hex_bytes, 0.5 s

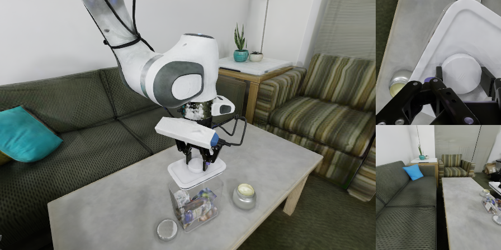R 20 375 425, -1 100 1, -87 -1 50, 51. Camera 606, -1 49 87, 100 2 0

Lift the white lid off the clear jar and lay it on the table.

8038047D2800800800DF3
